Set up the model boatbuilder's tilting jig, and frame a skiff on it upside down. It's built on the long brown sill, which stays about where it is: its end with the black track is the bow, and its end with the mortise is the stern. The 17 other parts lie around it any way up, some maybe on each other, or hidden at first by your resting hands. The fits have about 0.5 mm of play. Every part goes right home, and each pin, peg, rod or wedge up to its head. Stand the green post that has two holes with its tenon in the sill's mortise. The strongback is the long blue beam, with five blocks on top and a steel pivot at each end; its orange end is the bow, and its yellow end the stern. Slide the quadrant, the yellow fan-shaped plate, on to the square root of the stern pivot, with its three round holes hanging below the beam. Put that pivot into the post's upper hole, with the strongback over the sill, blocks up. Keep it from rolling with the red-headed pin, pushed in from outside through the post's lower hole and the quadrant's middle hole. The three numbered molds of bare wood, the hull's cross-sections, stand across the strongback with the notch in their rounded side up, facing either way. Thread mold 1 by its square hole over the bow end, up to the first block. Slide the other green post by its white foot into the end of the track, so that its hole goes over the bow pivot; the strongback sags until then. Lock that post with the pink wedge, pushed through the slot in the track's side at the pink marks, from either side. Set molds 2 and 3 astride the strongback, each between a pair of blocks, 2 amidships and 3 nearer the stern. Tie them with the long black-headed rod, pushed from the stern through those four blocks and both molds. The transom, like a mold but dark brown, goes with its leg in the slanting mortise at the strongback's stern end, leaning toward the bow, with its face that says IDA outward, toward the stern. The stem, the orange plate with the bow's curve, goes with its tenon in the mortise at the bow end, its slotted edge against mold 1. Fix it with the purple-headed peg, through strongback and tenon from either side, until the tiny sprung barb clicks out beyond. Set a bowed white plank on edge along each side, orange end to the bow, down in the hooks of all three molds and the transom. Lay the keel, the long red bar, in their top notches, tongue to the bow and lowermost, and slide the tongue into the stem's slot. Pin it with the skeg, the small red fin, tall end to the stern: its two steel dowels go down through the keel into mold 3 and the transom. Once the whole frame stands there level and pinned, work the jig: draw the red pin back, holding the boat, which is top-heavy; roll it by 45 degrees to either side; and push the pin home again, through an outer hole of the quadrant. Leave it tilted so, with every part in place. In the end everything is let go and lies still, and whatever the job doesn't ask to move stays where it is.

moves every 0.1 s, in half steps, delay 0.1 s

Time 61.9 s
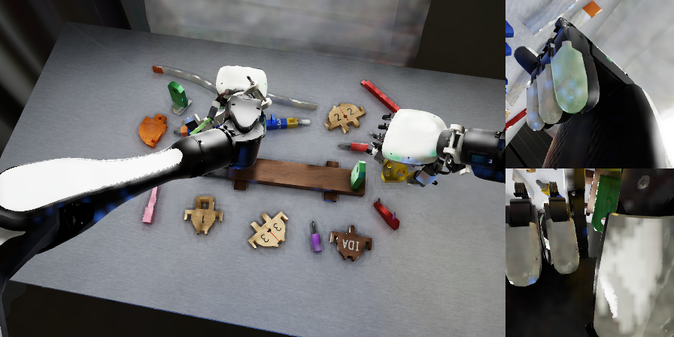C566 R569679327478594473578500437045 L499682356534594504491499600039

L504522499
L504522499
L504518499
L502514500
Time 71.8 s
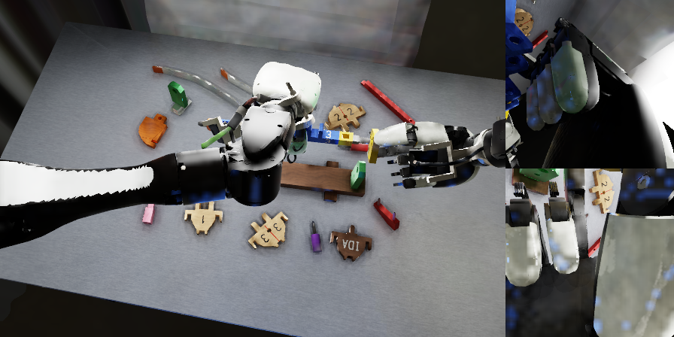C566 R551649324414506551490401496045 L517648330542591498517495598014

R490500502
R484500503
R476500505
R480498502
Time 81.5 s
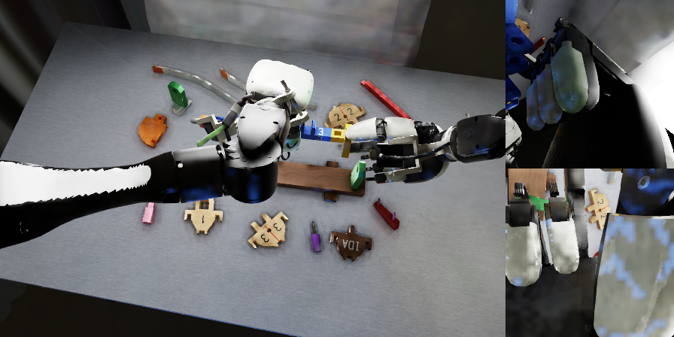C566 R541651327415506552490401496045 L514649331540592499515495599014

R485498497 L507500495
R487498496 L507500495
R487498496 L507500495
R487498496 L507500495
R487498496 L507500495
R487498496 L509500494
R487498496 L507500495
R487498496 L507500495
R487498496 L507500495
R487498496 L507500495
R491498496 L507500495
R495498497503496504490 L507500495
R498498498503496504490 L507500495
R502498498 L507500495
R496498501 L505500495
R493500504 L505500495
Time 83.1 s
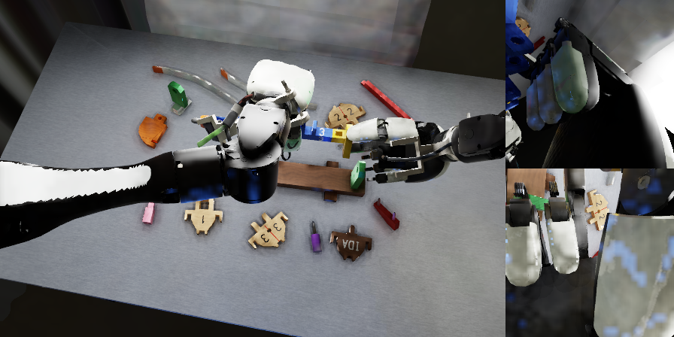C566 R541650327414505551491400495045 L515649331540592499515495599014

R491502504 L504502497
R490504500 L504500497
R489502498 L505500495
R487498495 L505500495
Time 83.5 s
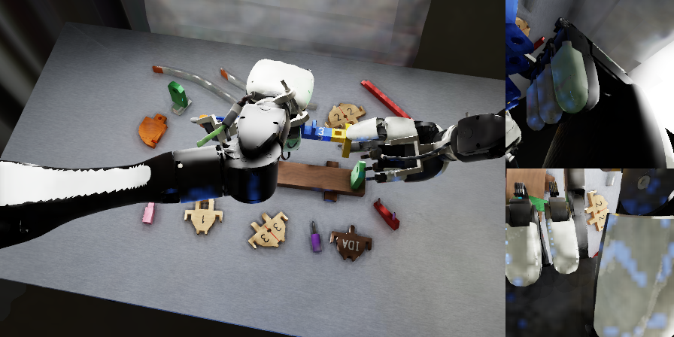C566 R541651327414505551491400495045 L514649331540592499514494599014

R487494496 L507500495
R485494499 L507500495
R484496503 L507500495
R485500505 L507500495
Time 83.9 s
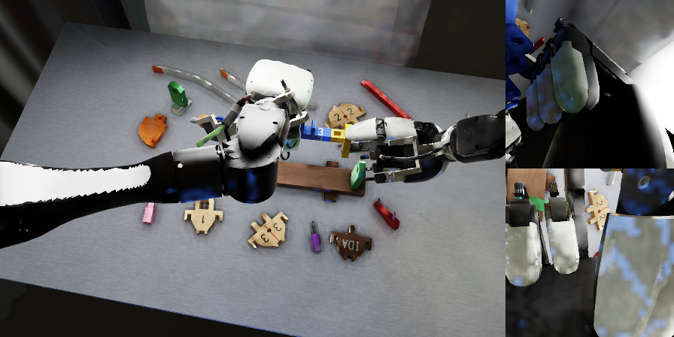C566 R541651327414506551491401496045 L514649331540592499514495599014

R484500499 L509500494
R482500493 L509500494
R483500495 L511500494
R481500498 L511500492
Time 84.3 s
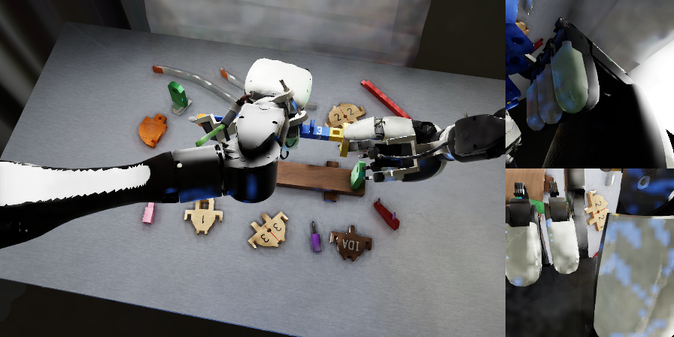C566 R540651327415505552491401495045 L514649332539592500514494599014

R481500498 L511500492
R483498497 L511500492
R483498497 L513500491
R483500497 L513500491
R483498497 L513500491
R483498497 L513500491
R483498497 L513500491
R483498497 L513500491
R483498497 L513500491
R483498497 L513500491
R483498497 L513500491
R483498497 L513500491
R483498497 L513500491
R491498496 L513500491
R499498494 L513500491
R503498493 L513500491
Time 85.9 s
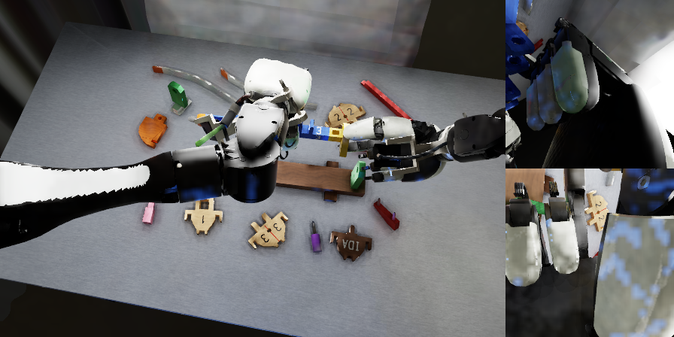C566 R540651327415505552491401495045 L513649332539592500514494599014

R509498494 L511500494
R513498495 L509500494
R516498497 L507500496
R520500498 L504500497
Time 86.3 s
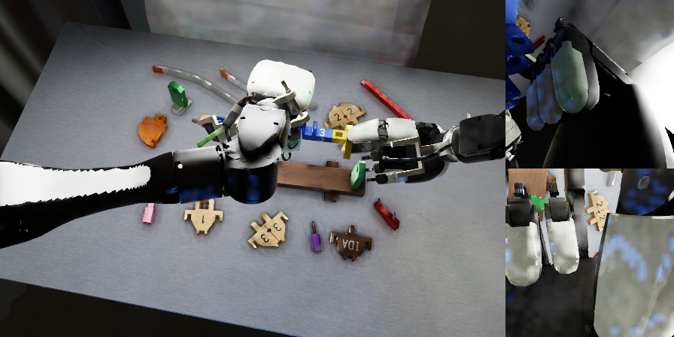C566 R542650326414504550492400495045 L515649331541591499515495599014

R522500500
R525498501
R529498500 L496502501
R525500503 L494502501
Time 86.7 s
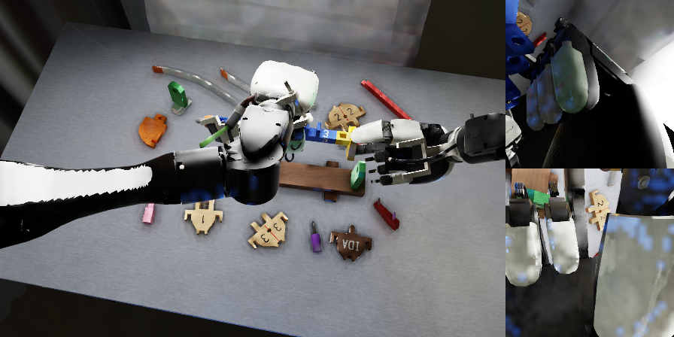C566 R543650325413504549493400496045 L517648330542591498517495598014

R522500506 L491502504
R520500506502504498490 L491504504
R520500506502504498490 L491502504
R520500506502506498490 L491502504
R520500506502506498490 L491502504
R519500504 L491502504
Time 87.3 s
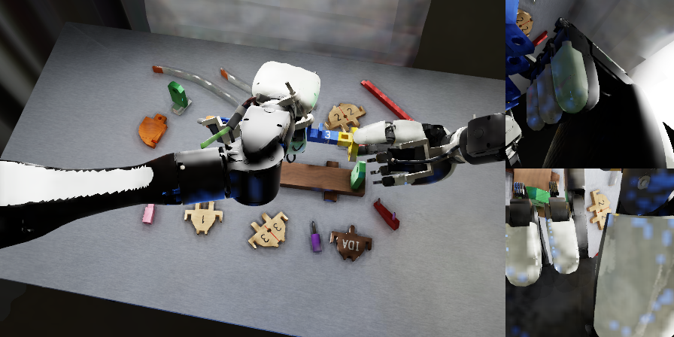C566 R543650325413504549493400496045 L517648330542591498517495598014

R517500505 L491502504
R515502505 L491502504
R511500506 L491502504
R507500505 L493502504
R507500503 L493502504
R507500503 L493502504
R507500503 L495502503
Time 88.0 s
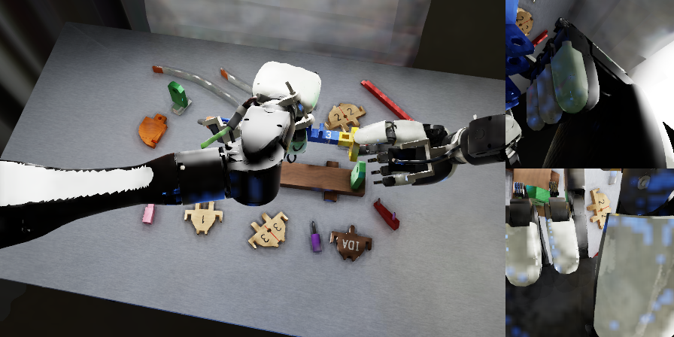C566 R544650325413504549493400496045 L517648330542591498517495598014

R504500501 L495502503
R504500501 L495502503
L496502503
hold
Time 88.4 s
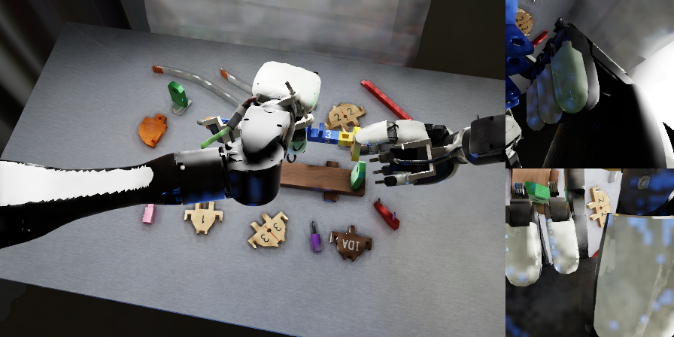C566 R544650325413504550493400495045 L517648330542591498517495598014

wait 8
R494502501
R488502502502498500490
R486502503
R484502503
R484502503
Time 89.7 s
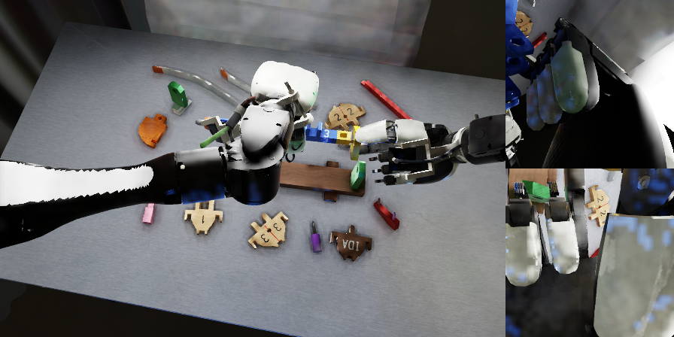C566 R544651326414504550492400495045 L516649330541591498516495599014

R482502504
R486500503 L504498497
R488500500 L505498497
R490500500 L505498497
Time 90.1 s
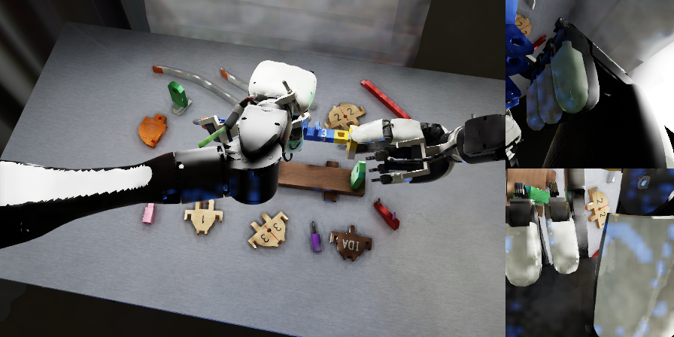C566 R543651326414504550492400495045 L515649331541591498516495599014

R492500500 L505498497
R492500500 L505498497
R492500500 L505498497
R492500500 L504498497
R494500499 L504498497
R494500499 L504498499
R496500499 L504498499
L504498499
R496500499 L504500499
R496500499 L504500499
L504498499
L504500499
L504500499
L504500499
L504500497
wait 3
R502500500500498502490
R504500499
R498498502501498504490
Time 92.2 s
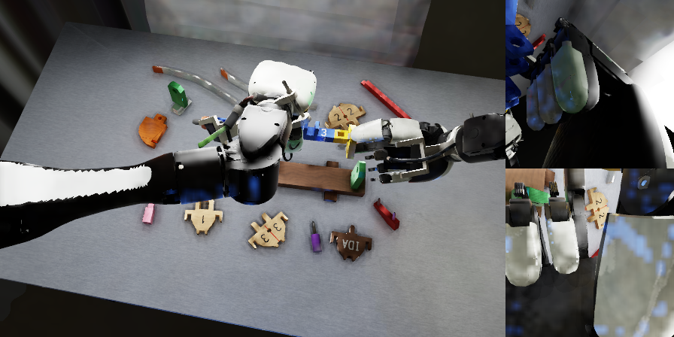C566 R543651327413503549493400494045 L515649331541591499516494599014

R493498504
R488498502
R484498503
R488500500
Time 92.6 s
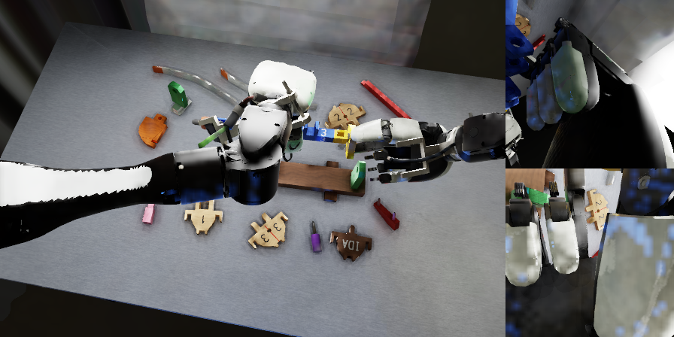C566 R542651327413503549493400494044 L515649331540592499515494599014

R490500500
R490498500 L504498499
R490498500
R490498500
R492498500
R492498500
R492498500
R494498499
R494498499 L504498499
R494498499 L504498499
R496498499 L504498499
R496498499 L504500499
R496498499 L504500499
R496498499 L504500497
R496498499 L504500497
R496498499 L504500497
R496498499 L504500499
R496498499 L504500499
R496498499 L504500497
R496498499 L504498497
R496498499 L504500499
R496498499 L504500497
R500500498498500502490 L504500497
R506502499495498505490 L504500499
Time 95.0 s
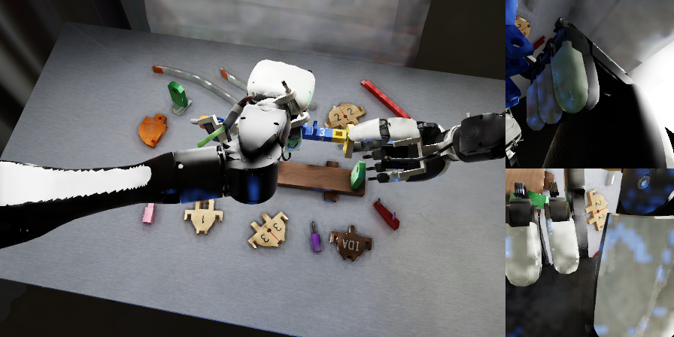C566 R542651327413502549494400494044 L515649331540591499515495599014

R502502502497498505490
R499502506
R498504502
R500506500
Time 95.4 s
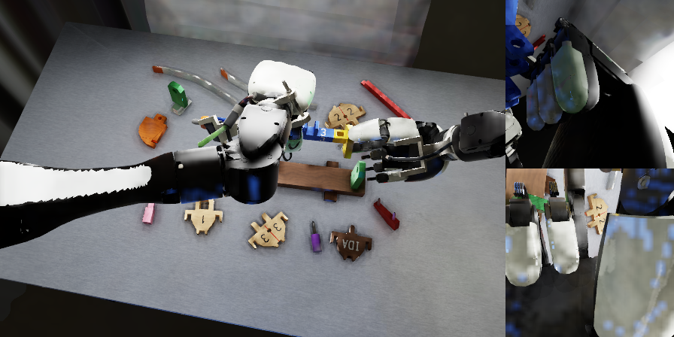C566 R541651327412501548496400495044 L515649331540591499515494599014

R499502496
R497498496
R498496498
R498496500
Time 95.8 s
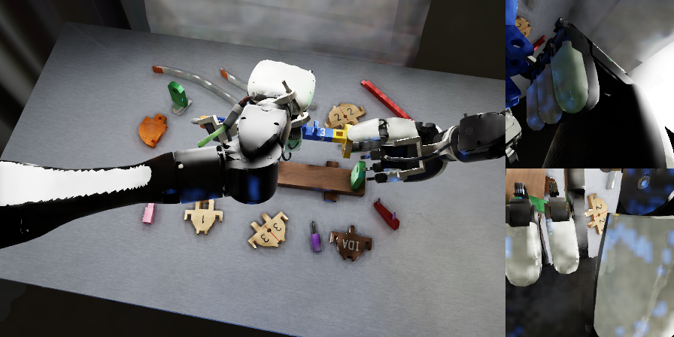C566 R541652327413502549495400495044 L515649331540592499515495599014

R498498502
R496500503
R496500501
R495500495
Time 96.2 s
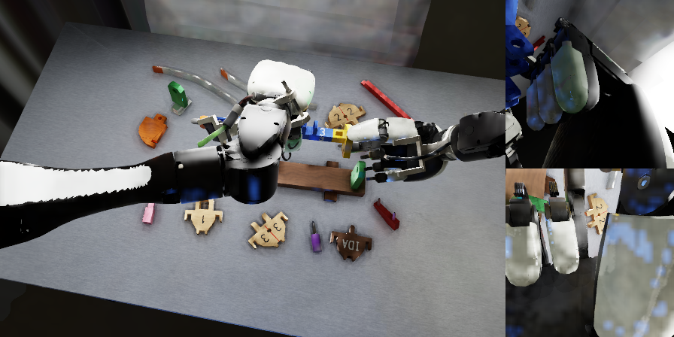C566 R541652327413502549495400495044 L515649331540592499515494599014

R495500497
R494500499 L504500497
R494500499
R496500499
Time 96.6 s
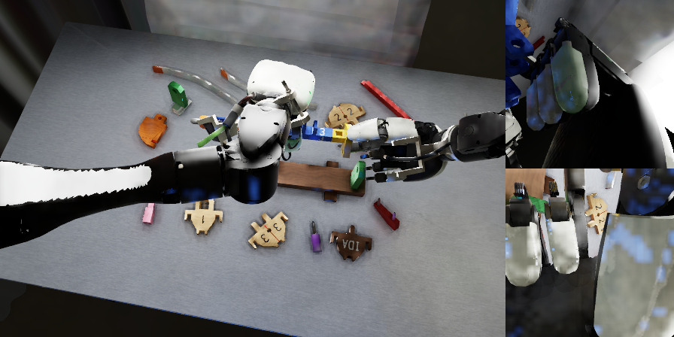C566 R541652328413502549495400495044 L515649331540592499515494599014

R496500499 L504498497
R496500499 L504498497
R496500499 L504498497
R496500499 L504500497
R496498499 L504500497
R496498499 L504498497
R496500499 L504498497
R496500499 L504498497
R496500499 L504498497
R496498499 L504498497
R496498499 L504500497
R496500499498500500516 L504498497
R496498499498500500516 L504498497
R496498499500500500513 L504500497
R502500500500500500508
R522500506500504498506 L471506518501490506490
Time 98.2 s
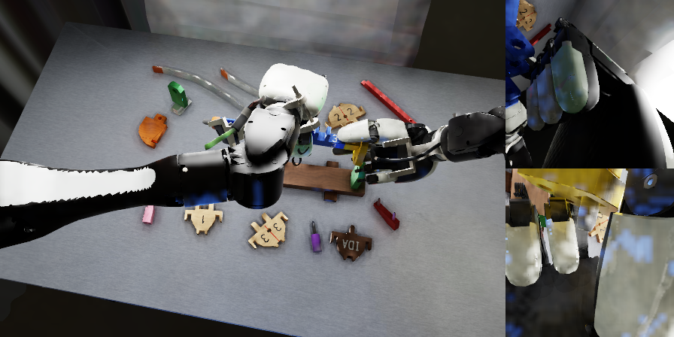C566 R538652327412501547496400496049 L520648328543590496520495598014

R517500505500504498505 L471506518501490506490
R515500503502504498505 L473506516501492506490
R515500503 L478504513501494506490
R511502502 L483504507501496504490
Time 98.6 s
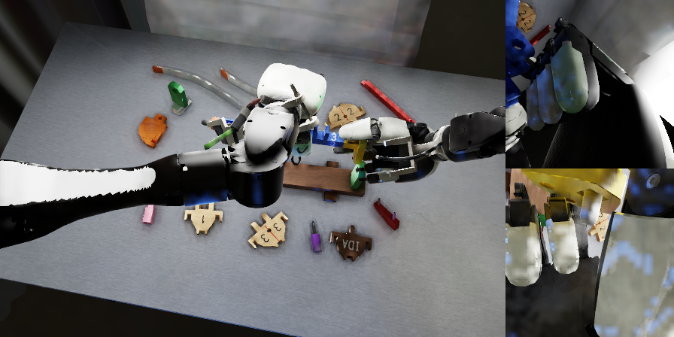C566 R538651327412501548497400496050 L519648329542590497519495598014

R509502502 L489504504
R504502501 L492502502
hold
hold
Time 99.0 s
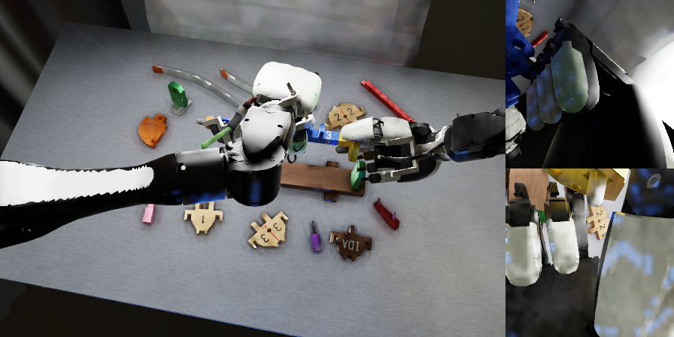C566 R539651327413501549496400495051 L517648330542591498517495598014

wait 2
R521498492
R540498486
R559500480512494489507 L494516499498500502490
R565500479525488481507 L486532501
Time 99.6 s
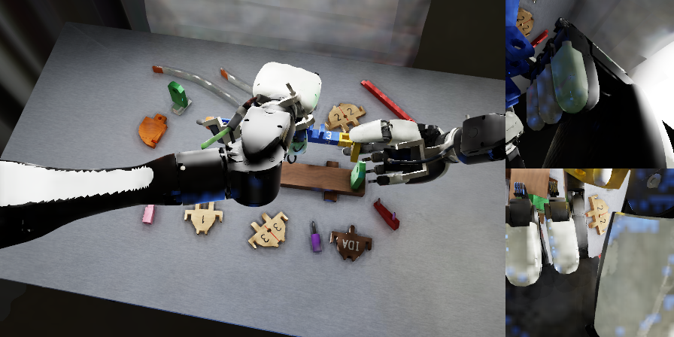C566 R545651325411502546494401492051 L517649330542591498517495598014

R570502482537480472512 L477556496495498505490
R571506480546474466511 L467572496493496507490
R568506482551474461515 L472580493495498507490
R566508485551474459513 L478584490497500505490
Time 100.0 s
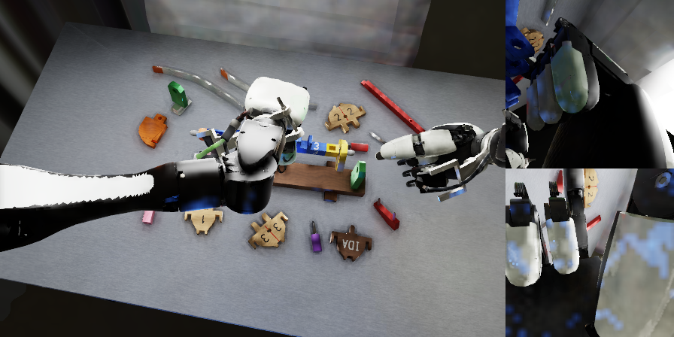C566 R560653321405514529474415454062 L511663329538592496515498599014

R560508484549470458516 L500566488
R556508487548470456513 L520548488
R551506488548472456516 L539522490
R549506488546472454513 L543508489
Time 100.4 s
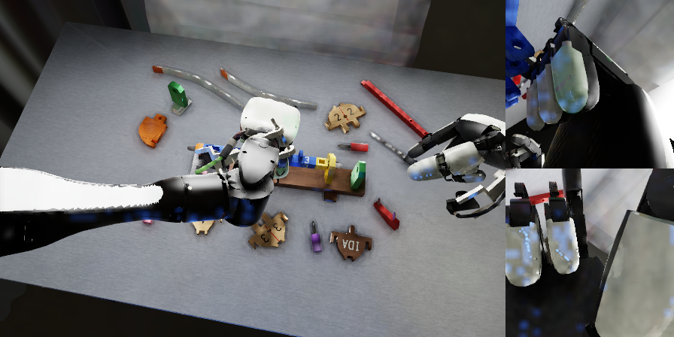C566 R571654319408534518465443426073 L513671328537593495515499599014

R547504489543470451516 L529500494
R545502489541470451513 L514498499
R541500490539472449513 L506498501
R539500490537474452510
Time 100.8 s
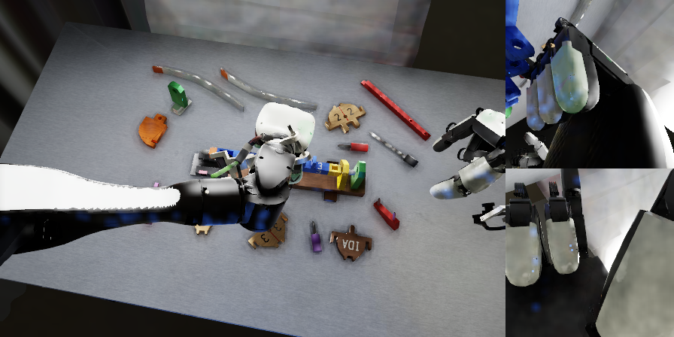C566 R582655317425564514471485406086 L517671326537593494516499599014

R533500489531476453508
R527500491526478458506
R517496493521484471500
R517498493519484472500
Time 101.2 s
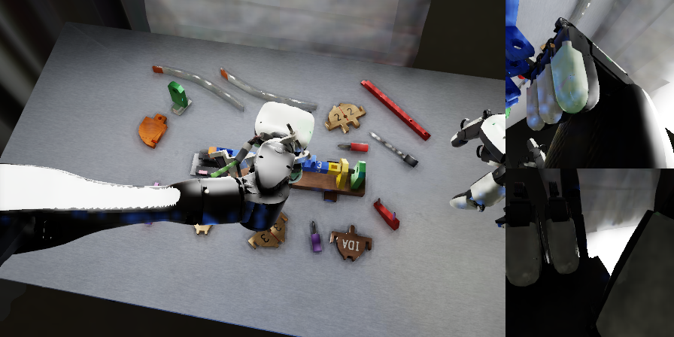C566 R587655316441579517483508402089 L517671327537593495516499599014

R515500495514488477500
R511500496511492482500
R501502496504496491500
R495502497
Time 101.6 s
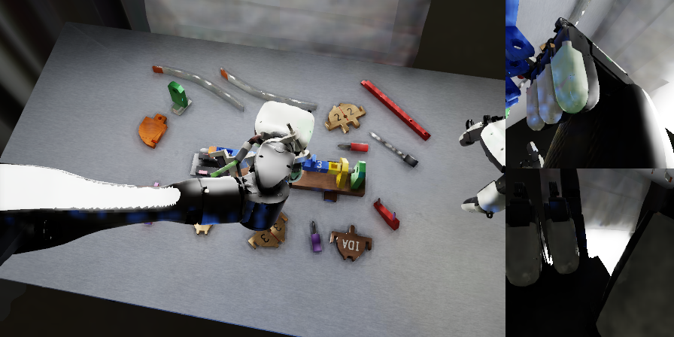C566 R590655315452585520490517402089 L517671327537593495516499599014

R498502498
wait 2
L500500502501500496490
L500502502503500493490
L498504500
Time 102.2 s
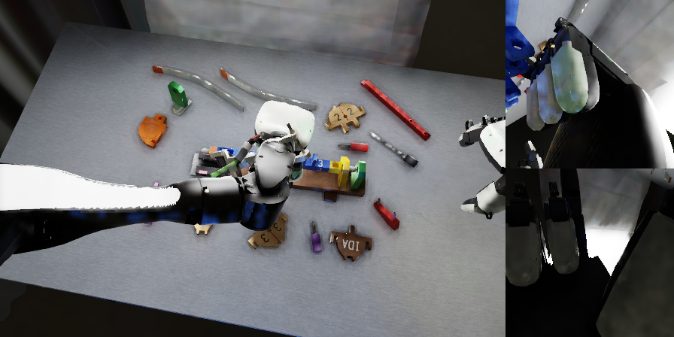C566 R590655315451585520490517402089 L517671327540592496516497599014

L496504499
L498504498
hold
hold
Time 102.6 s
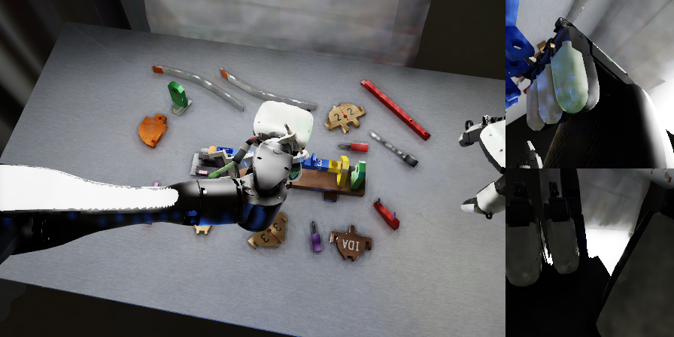C566 R590655315451585520490517402089 L517671327540592496516497599014

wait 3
L504498499
L506498499498502500490
L506498499
L506496501
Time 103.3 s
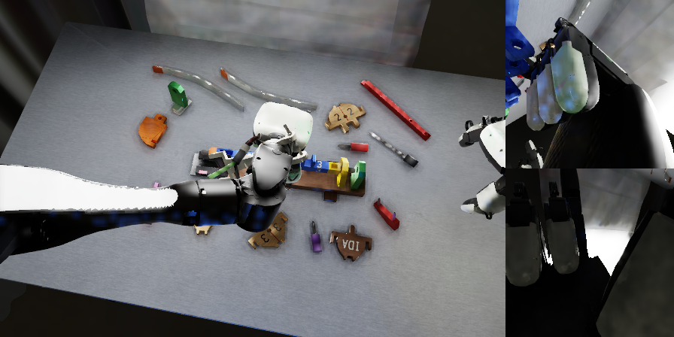C566 R590655315451585520490517402089 L517671327540592495517498599014

L507496503
L506498501
L508498500
L512498500
